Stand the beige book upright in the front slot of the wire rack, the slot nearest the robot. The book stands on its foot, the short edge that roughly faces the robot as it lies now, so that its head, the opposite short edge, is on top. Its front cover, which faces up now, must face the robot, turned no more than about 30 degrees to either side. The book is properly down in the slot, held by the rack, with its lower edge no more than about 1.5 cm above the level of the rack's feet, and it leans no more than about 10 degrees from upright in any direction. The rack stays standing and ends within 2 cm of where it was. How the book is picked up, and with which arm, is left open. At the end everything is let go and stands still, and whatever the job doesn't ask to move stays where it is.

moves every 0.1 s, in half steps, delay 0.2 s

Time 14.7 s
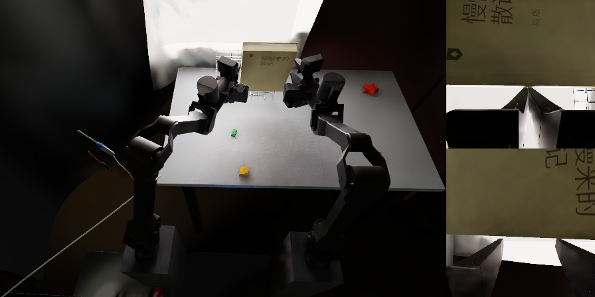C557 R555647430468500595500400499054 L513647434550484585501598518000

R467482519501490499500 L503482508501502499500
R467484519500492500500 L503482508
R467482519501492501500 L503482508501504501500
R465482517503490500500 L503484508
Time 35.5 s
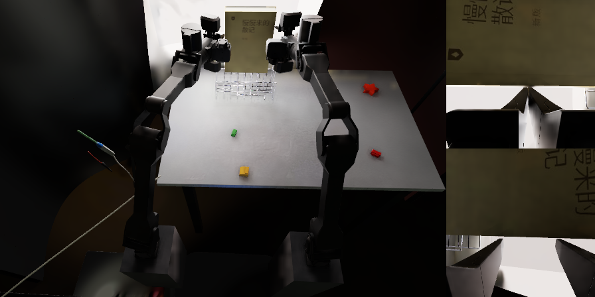C557 R543639459465526590501404528054 L500640463550510586500599489000

R476494494501492501500 L524494489501508499500
R474494493501492501500 L525492487501508499500
R474492493501494501500 L525494487500508500500
R476506494501492501500 L525502487501506501500
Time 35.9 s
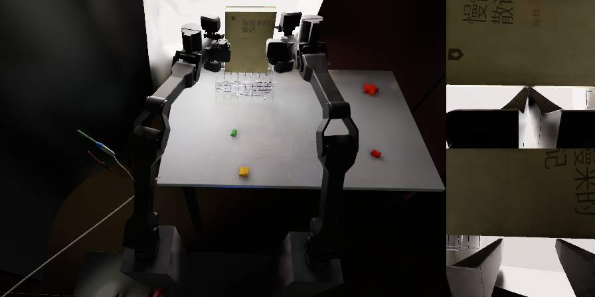C557 R543639459465526590501404528054 L500640463550509586500599489000

R476514494503492503500 L523510486504506501500
R476522494503492503500 L523520486504506501500
R474524493501492501500 L524522489503506500500
R476524494501492501500 L524520489501506499500
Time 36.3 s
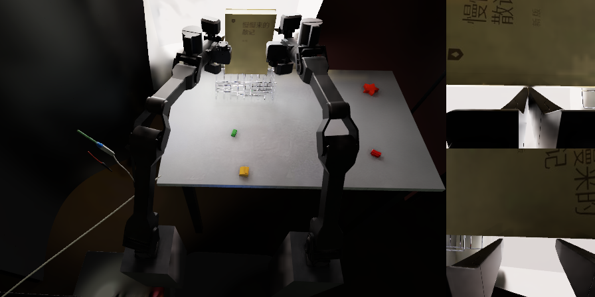C557 R543642459465525590501404527054 L500642463550509586500599489000

R476524494501494501500 L524520489501508499500
R474522493501494501500 L524524489500508500500
R476524494500494500500 L524524489500508500500
R473516494500492500500 L525512487503508500500
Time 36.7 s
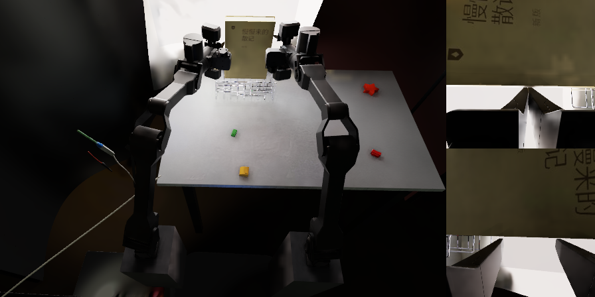C557 R543647459465525590501404527054 L500647462549509587499599490000

R476516494501492501500 L524512489503506500500
R476518494501494501500 L524518489501506499500
R476524494501494501500 L525522487501508499500
R476524494501492501500 L525524487501508499500
